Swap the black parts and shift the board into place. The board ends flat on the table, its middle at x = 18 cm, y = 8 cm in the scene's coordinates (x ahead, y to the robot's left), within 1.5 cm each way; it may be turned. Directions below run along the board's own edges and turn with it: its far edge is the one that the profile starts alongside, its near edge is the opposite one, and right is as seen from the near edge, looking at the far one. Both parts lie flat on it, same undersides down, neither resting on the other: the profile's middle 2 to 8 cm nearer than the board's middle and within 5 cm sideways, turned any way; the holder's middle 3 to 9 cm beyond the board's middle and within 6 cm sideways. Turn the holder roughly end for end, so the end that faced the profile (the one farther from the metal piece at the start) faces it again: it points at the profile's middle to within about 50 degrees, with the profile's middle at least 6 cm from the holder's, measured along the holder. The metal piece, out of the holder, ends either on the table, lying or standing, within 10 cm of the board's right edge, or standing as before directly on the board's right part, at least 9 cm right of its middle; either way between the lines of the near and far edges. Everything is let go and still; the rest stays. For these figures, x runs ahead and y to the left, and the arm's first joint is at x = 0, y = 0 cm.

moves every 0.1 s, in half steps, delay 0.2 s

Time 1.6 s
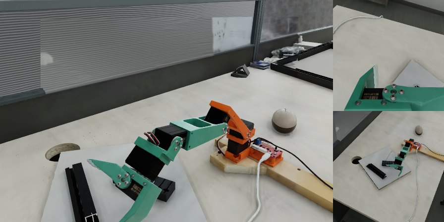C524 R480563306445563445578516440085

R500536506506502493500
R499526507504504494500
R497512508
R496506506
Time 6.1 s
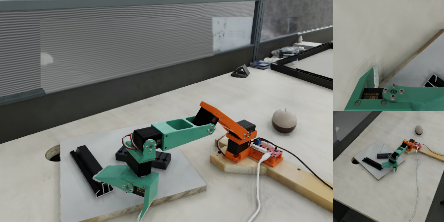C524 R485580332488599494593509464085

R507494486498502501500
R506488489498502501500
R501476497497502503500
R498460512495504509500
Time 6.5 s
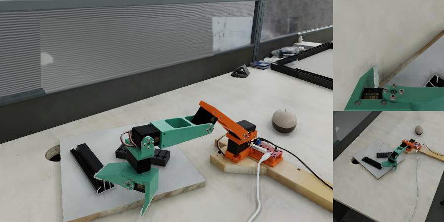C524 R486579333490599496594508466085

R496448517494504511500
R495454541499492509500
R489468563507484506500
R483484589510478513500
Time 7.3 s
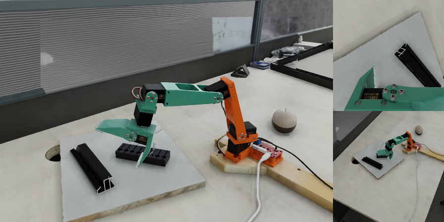C524 R481566353470595496595530491085

R485504616543474519500
R483506617549472514500
R486510618554472506500
R483512617558468500500
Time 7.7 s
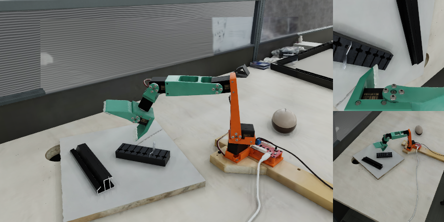C524 R477565377450586514585545526085

R483508617564466498500
R486520614563468491500
R488532607562470488500
R494534576542480487500
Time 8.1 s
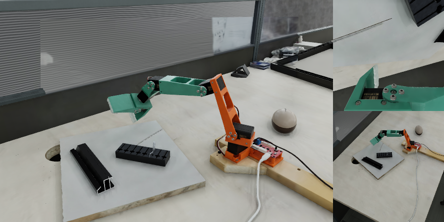C524 R472567401442573537571523566085

R502528547523490488500
R499510520509496496500
R499500507501502502500
hold
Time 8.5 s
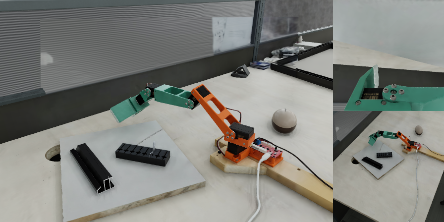C524 R470571414440564548560497580085

R503504503
R506508504
R506508504
R506506504
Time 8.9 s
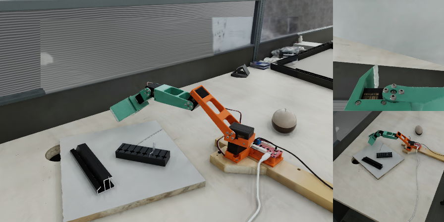C524 R469570415439562549560496580085

R505506502
R505506502
R506506504
R506506504
R506506504
R506508504
R505510502
R506508504
R506508504
R505508502
R505506502
R506506504
R506508504
R506510504
R506510504
R506506504
R506504504
R506506504
R506506504
R503506503
R514526503493502488500
R526544505490500476500
R520550502490500480500
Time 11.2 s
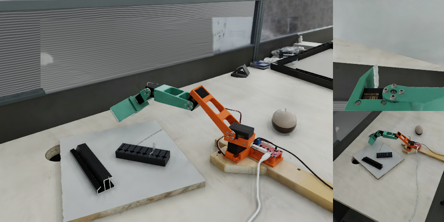C524 R469571414440563549560496580085

R510544504495504493500
R517528493490500487500
R530526479482496471500
R545518477477494460500
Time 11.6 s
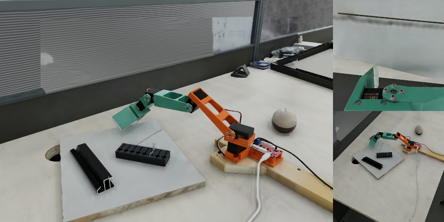C524 R471578414445570545558494581085

R558516478474494452500
R559512480472500458500
R558508483470506465500
R561506481466518464500
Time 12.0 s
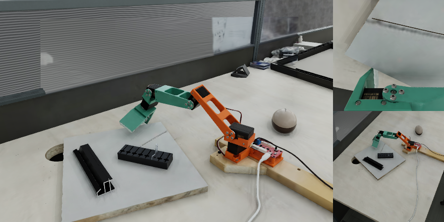C524 R479580409464588532551490585085

R565506480462528466500
R565506475464526465500
R567506473461524464500
R566510471475524476500
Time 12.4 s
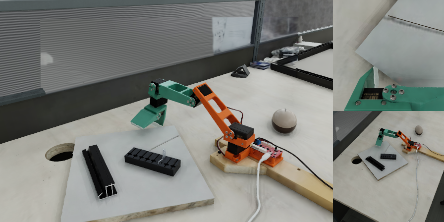C524 R491581405489599513557496582085

R560508473492522492500
R564508467496522495500
R570508460493524494500
R571510456493524494500
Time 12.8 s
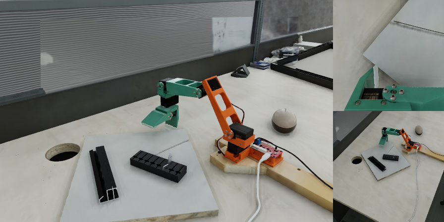C524 R501581401500600502566498575085

R564508456493522494500
R543508467493516494500
R524508479493510494500
R513488499497506497500
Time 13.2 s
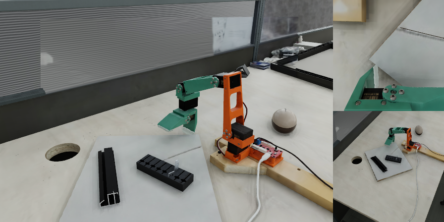C524 R512581395500600502574498567085

R508470514497504499500
R506464510
R504466505
R499482503501502502500
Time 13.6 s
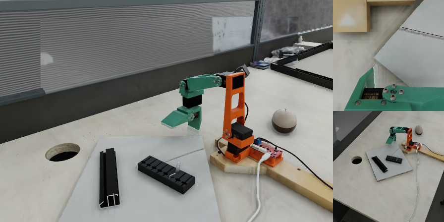C524 R514578394503600499576499565085

R496496506503500503500
hold
hold
hold
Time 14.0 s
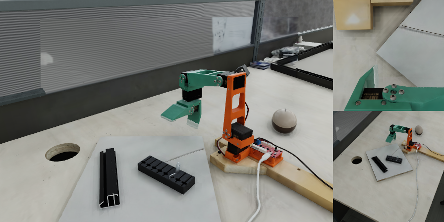C524 R514574395502600500576498565085

hold
R502492484497494497500
R502484469493486494500
R499466446497464497486
R498454432500448500486
R495466424505432507477
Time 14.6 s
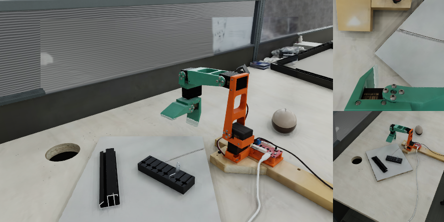C524 R513571392502600500570498571083

R493484421508418510485
R495496420504410505479
R496502422500404500485
R495504420500402494479
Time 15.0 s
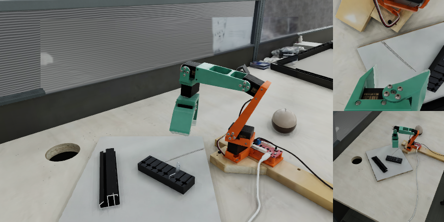C524 R511564375494600505523497597058

R494504422501404491486
R492502428501414493481
R491502430501424497487
R493502451501448497488
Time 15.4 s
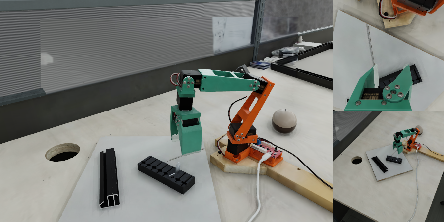C524 R509565358494600501452496588034

R497502471501470497494
R496500484499488503500
R495498493498498505500
hold
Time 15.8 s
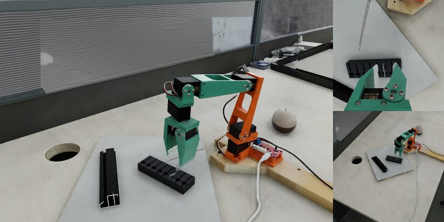C524 R508565349494600499426496567021

hold
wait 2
R503508501503500492500
R506514504507498484500
R505528502507498486500
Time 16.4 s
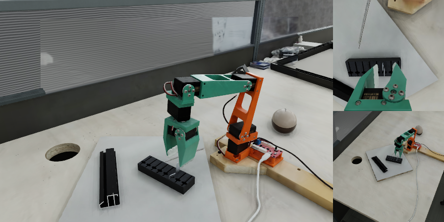C524 R508565349494600499425496566021

R500538500503500492500
R503534501504500494500
R505524502502500495500
R506510500501496497493
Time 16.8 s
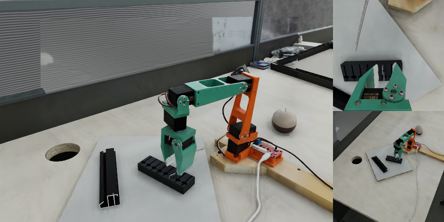C524 R507569348498600501425498566021

R509502496500494500493
R507500497500496500482
R504504500501500497485
R503504503501500497493
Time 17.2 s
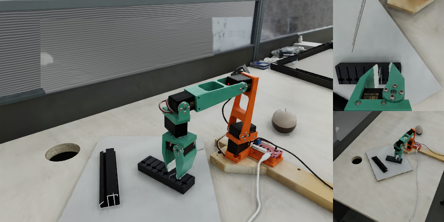C524 R508571348499600502423498564011

R503504503
R505502502
R505504502
R505496502
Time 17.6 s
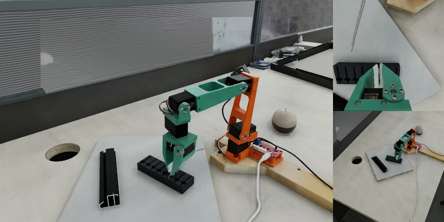C524 R508571348499600502423498564001

R508488503502500495500
R505476502
R501468502499502503500
R500476500497502508500
R503484501497500508500
